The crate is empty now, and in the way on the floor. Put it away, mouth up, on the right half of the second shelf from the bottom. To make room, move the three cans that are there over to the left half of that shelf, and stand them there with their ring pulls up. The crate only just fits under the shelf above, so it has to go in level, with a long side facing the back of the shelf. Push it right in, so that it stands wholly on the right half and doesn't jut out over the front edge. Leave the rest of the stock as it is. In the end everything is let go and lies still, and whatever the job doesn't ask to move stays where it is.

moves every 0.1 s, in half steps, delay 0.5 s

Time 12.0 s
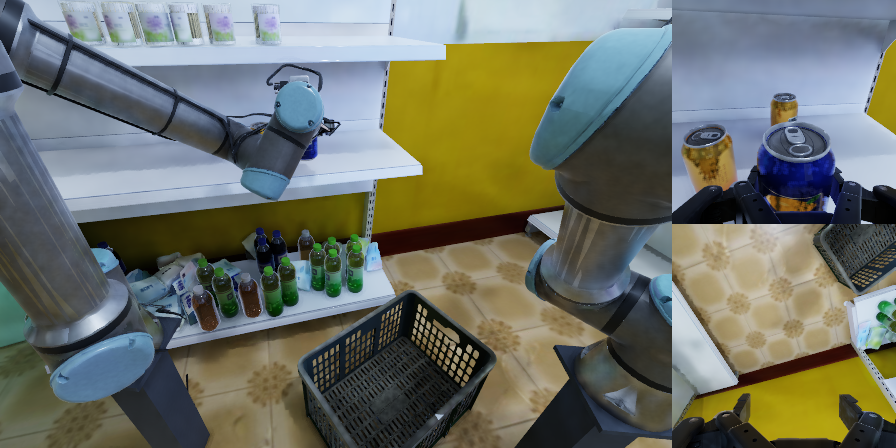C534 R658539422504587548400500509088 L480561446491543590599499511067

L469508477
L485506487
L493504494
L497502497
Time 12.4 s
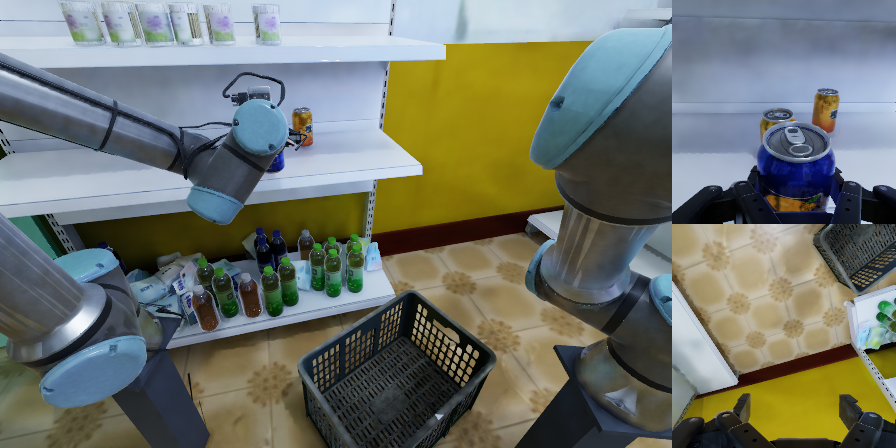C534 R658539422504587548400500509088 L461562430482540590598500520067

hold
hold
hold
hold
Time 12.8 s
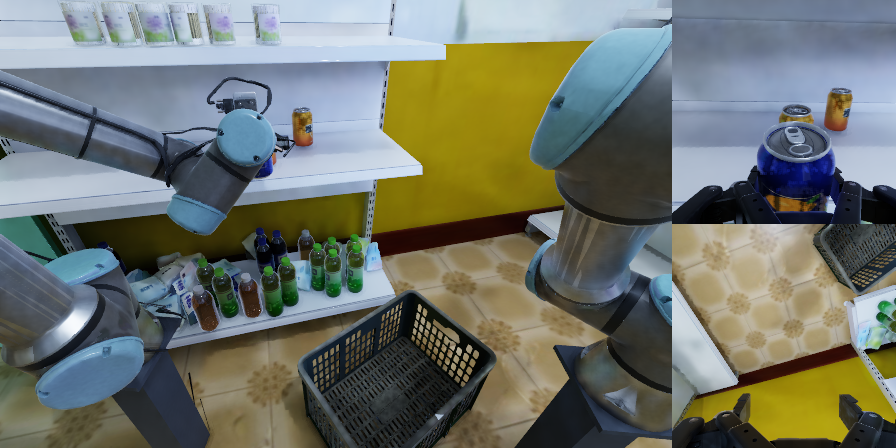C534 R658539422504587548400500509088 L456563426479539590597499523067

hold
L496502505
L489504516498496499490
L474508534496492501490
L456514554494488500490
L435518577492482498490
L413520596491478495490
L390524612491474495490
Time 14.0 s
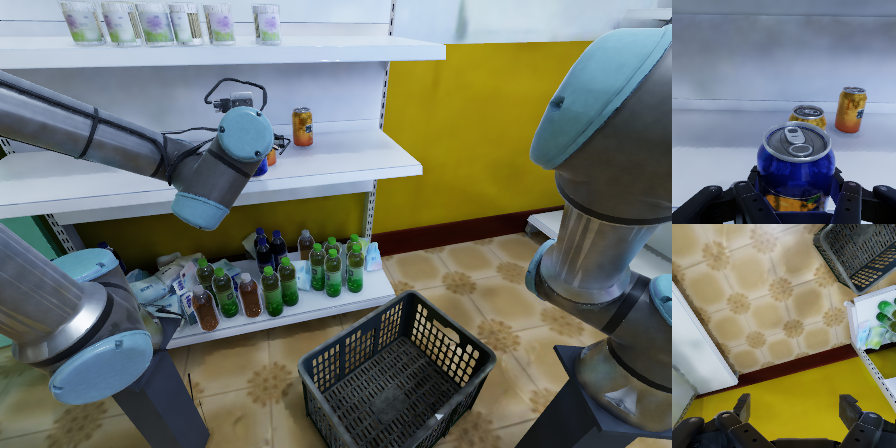C534 R658539422504587548400500509088 L451565431475541588596500527067

L269514620497464495490
L316510588499472498490
L304506576501472498490
L289502564502472499490
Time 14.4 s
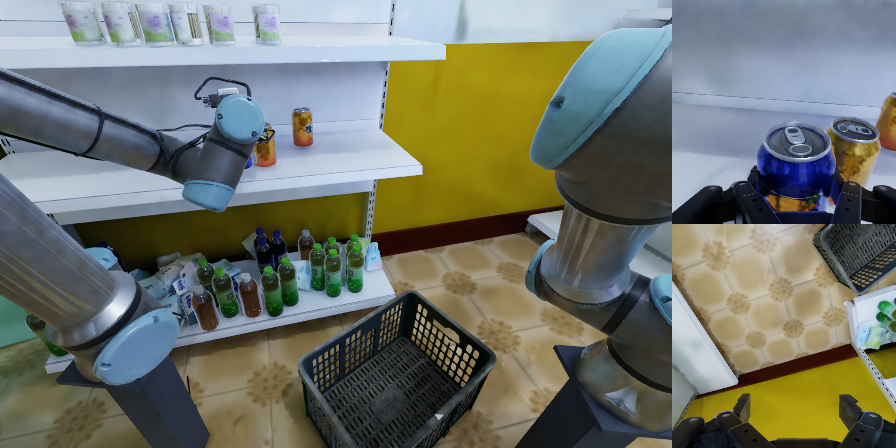C534 R658539422504587548400500509088 L436568446466544583592499539067

L263498554502470501490
L243494542503468503490
L297494526503476503490
L295492513503476505490
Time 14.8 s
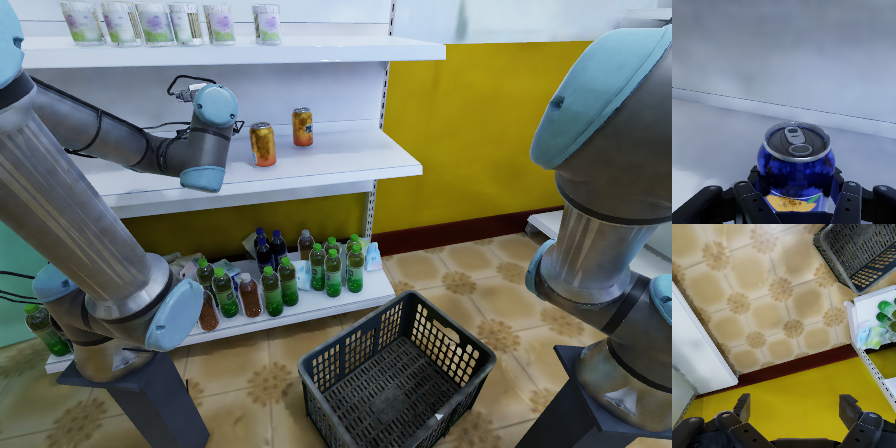C534 R658539422504587548400500509088 L411569460455547576586498552067

L297490499505476505490
L290486487504476507490
L289484476504476509490
L303484468504478509490
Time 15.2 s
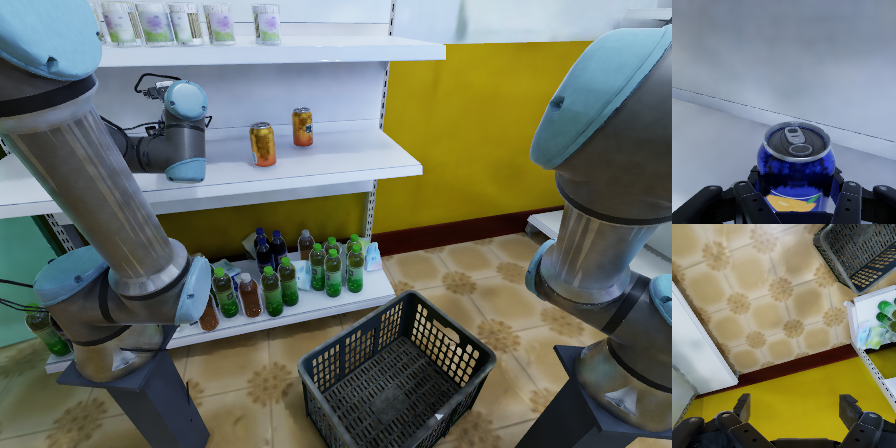C534 R658539422504587548400500509088 L384569467446546571579497562067

L328486462504480509490
L360488465502484509490
L400490472502488507490
L437494480501492504490
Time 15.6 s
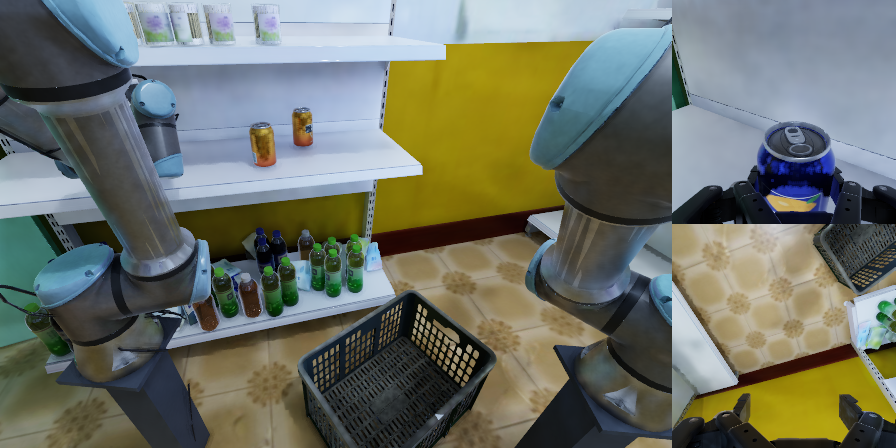C534 R658539422504587548400500509088 L360568468438544565572498569067

L464496488
L483498495
L492500498
L496500499
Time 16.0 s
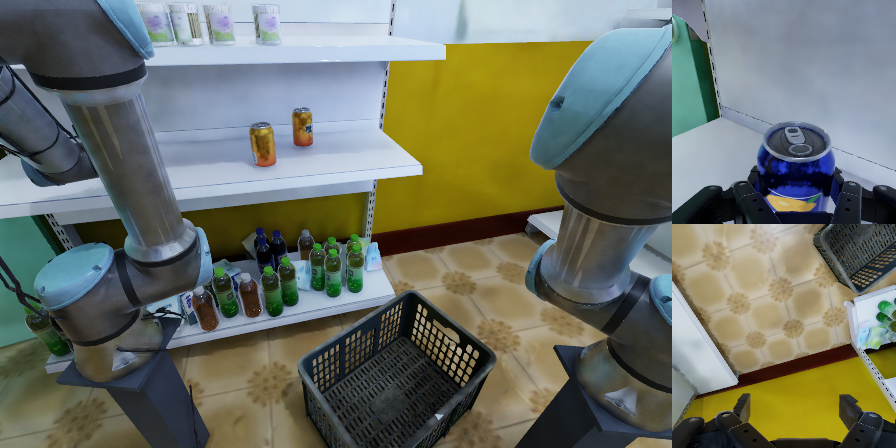C534 R658539422504587548400500509088 L338566464431540560566499575067

hold
hold
hold
hold
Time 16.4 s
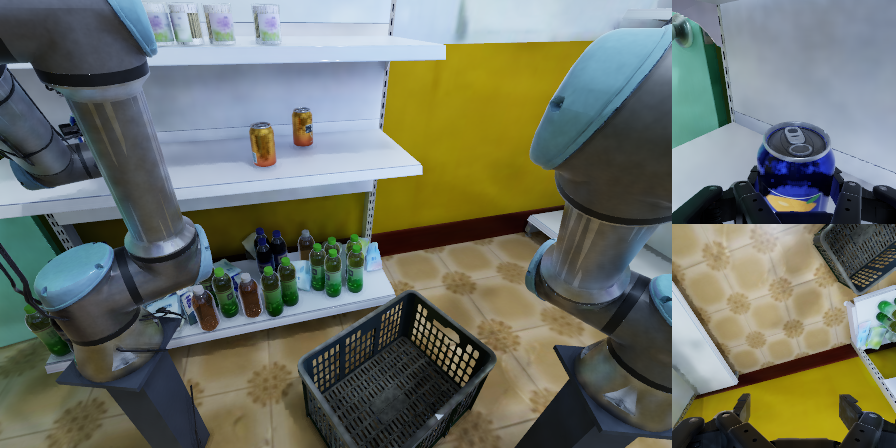C534 R658539422504587548400500509088 L333566462429539559564500577067

hold
L500512500
L500536500
L500548500
L500542500
L500530500
L500518500
L500510500
L500506500
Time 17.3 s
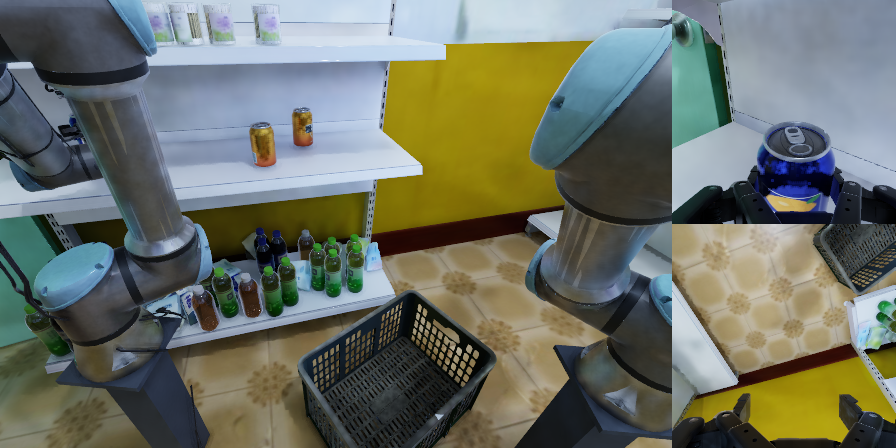C534 R658539422504587548400500509088 L332567462429539559564500577067

hold
hold
hold
L500498500500500500522
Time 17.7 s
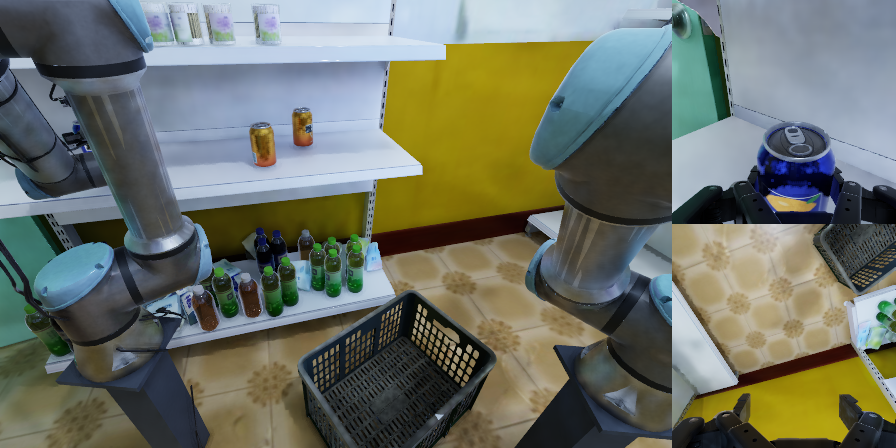C534 R658539422504587548400500509088 L332571462429539559564500577067

L500498500500500500522
L500498500500500500522
L500498500500500500522
L500498500500500500517
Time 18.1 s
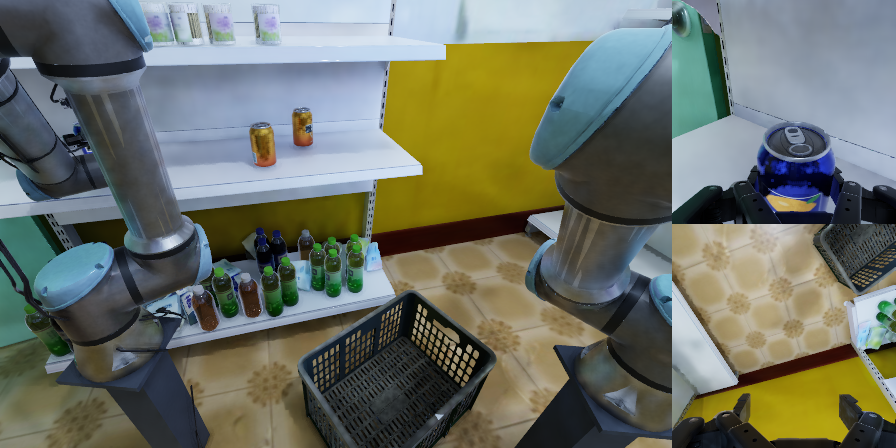C534 R658539422504587548400500509088 L332572462429539559564500577067

hold
hold
hold
hold
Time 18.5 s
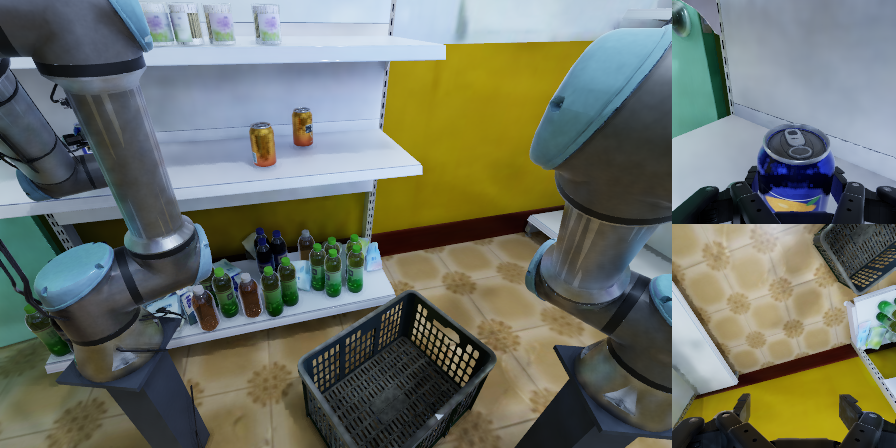C534 R658539422504587548400500509088 L332572462429539559564500577079

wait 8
L516490488
L551472460
L583456432
L592456422
L574466436
L550480456
L528490475
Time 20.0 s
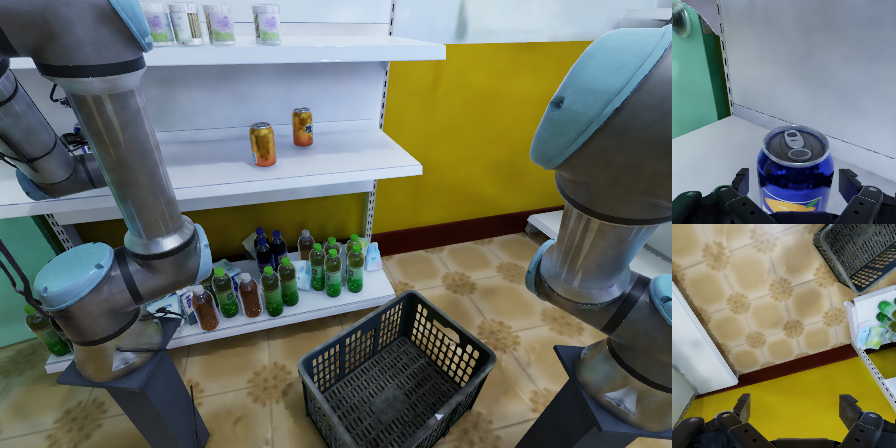C534 R658539422504587548400500509088 L333571462429539559564500577088

L514496487
L508500494
L503502497
hold
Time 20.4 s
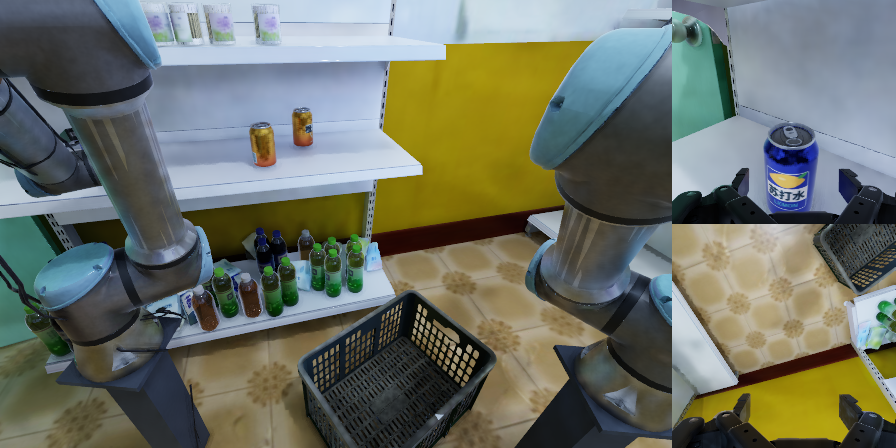C534 R658539422504587548400500509088 L342566454429539559564500577088

hold
hold
hold
hold
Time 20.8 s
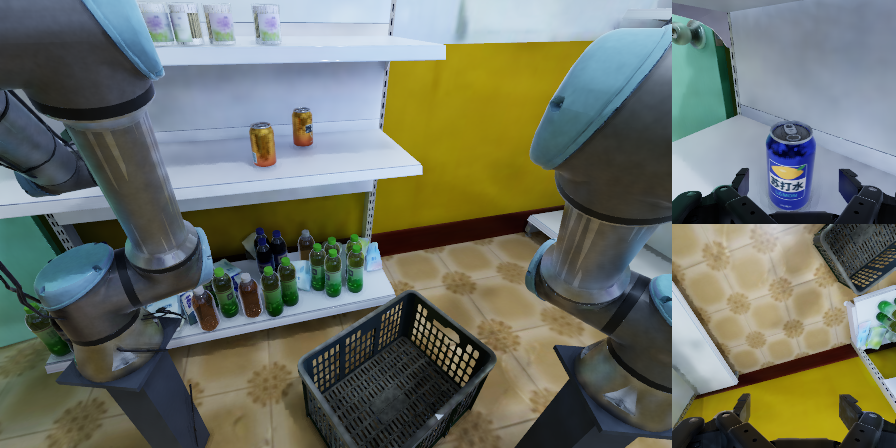C534 R658539422504587548400500509088 L344565452429539559564500577088

L511500505500504500500
L541500516500512500500
L587502531500524500500
L646502543498540499500
L702504548499554498500
L756506542497568497500
L712504530497556497500
L741506513496564499500
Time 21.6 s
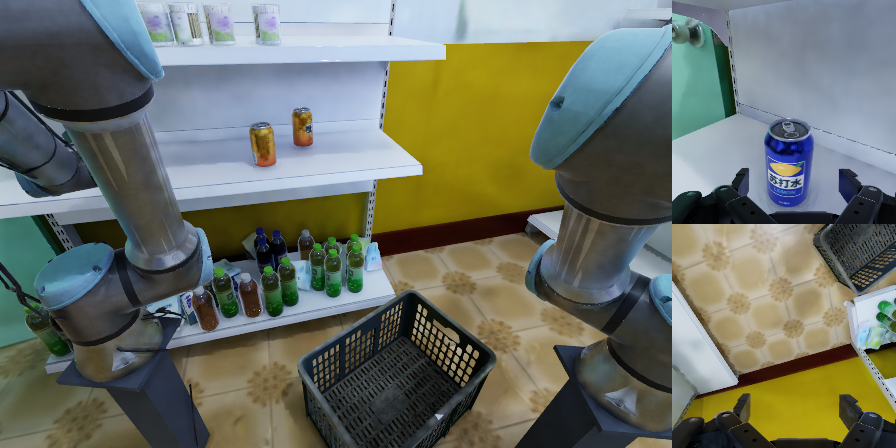C534 R658539422504587548400500509088 L346565453430539560565500576088

L764506493496570499500
L713506489498558499500
L739506469498566499500
L750508445496570499500
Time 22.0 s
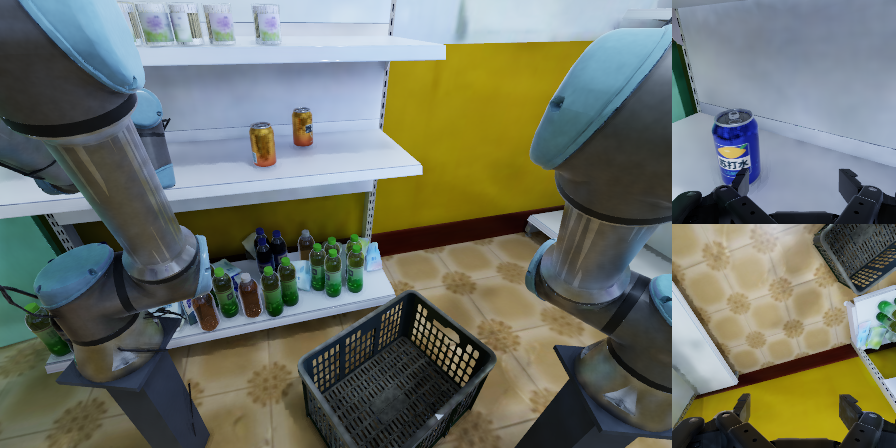C534 R658539422504587548400500509088 L367566458443540572579500562088

L701506450498556499500
L711508430496560499500
L704508418498560499500
L699508406498560501500
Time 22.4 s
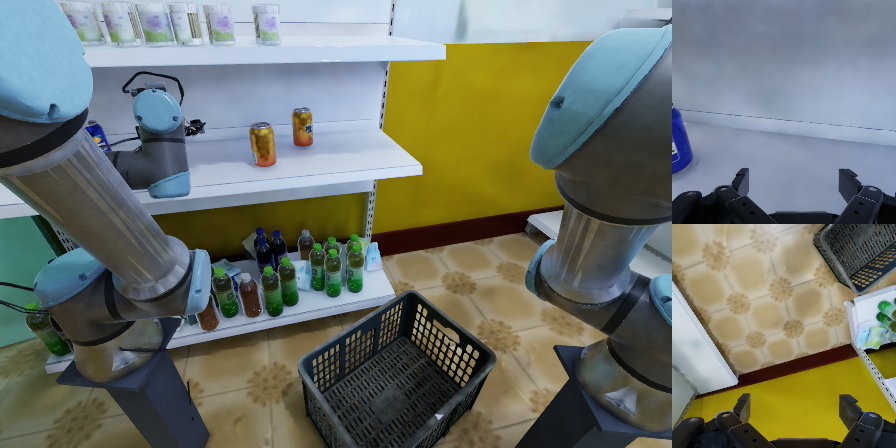C534 R658539422504587548400500509088 L396567459465541584592500539088

L678506406498554501500
L636506422498542501500
L590504446498528499500
L551502466498516499500
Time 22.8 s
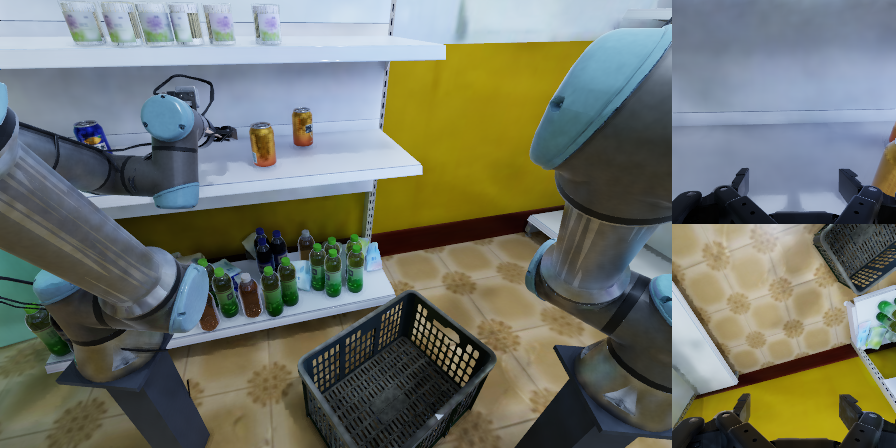C534 R658539422504587548400500509088 L422567453487543590599500514088

L526500482500510500500
L513500491
L507500496
L505500497
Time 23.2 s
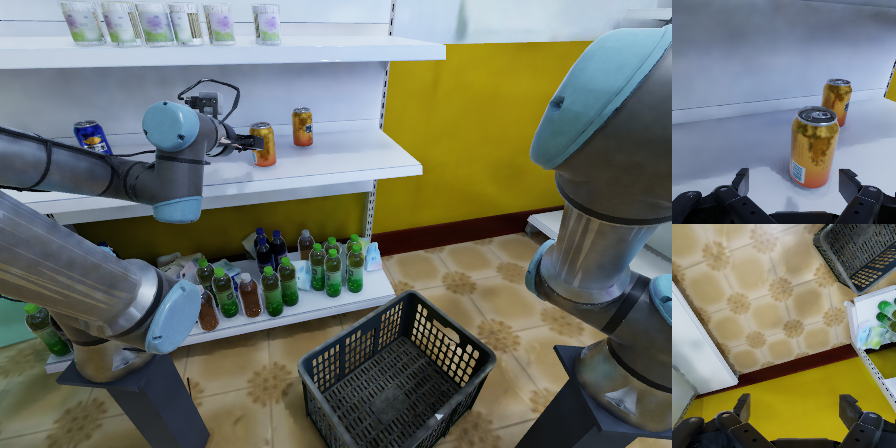C534 R658539422504587548400500509088 L444568443507543590600500492088

hold
hold
hold
hold
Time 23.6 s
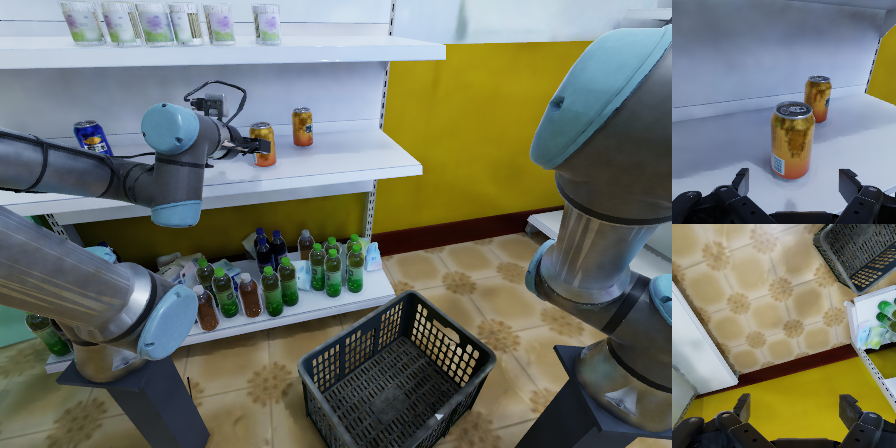C534 R658539422504587548400500509088 L448569440512544589599500487088

hold
L500500515
L509502550
L516508598
L521518641
L520530659
L516532644
L510526605
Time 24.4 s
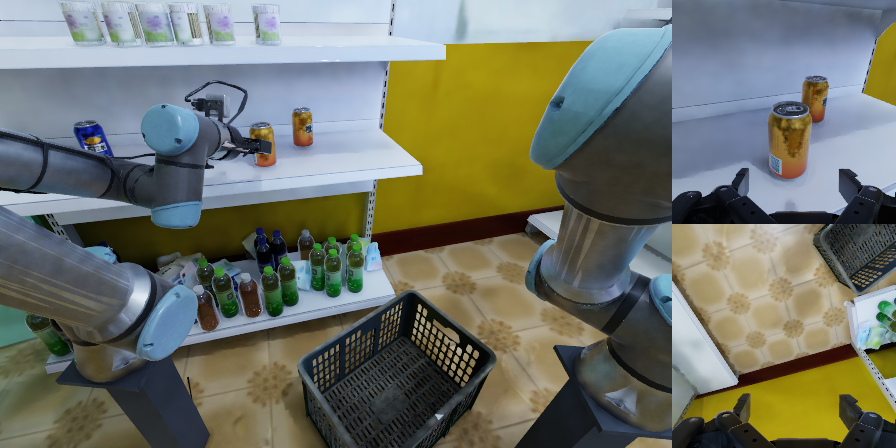C534 R658539422504587548400500509088 L449569440513544589599500486088

L504516566
L502508536
L501502519
L499500510
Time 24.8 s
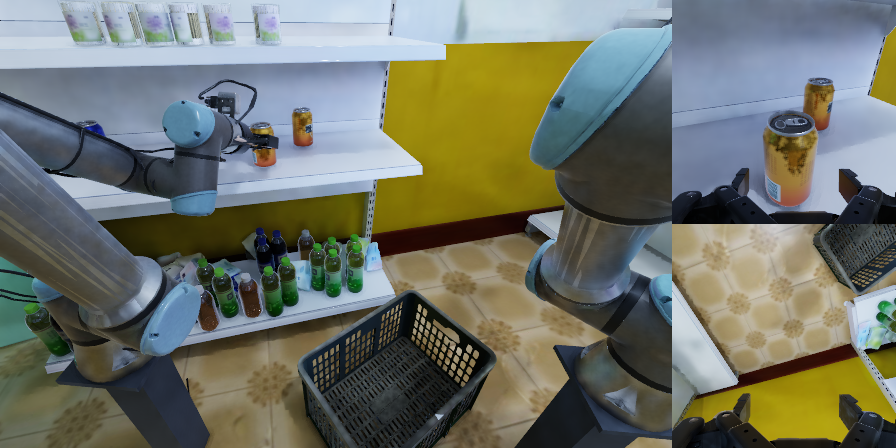C534 R658539422504587548400500509088 L451571454512544589599500486088

L500498506
hold
hold
hold
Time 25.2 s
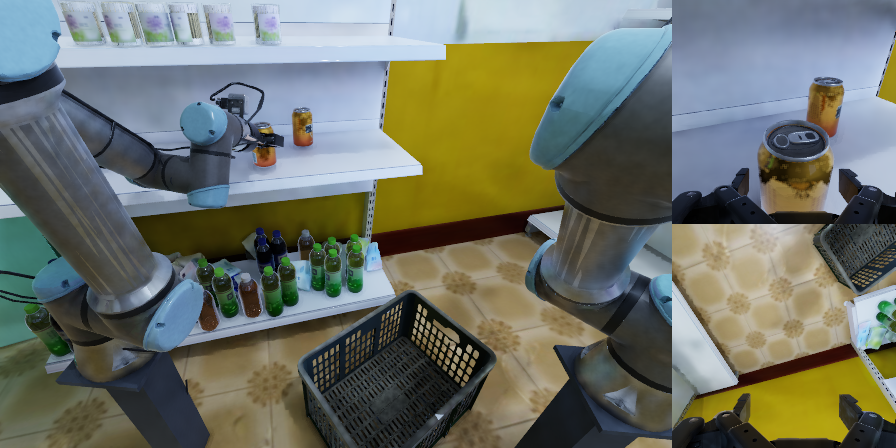C534 R658539422504587548400500509088 L452573464512544589599500486088

hold
hold
hold
L499500498500500500460
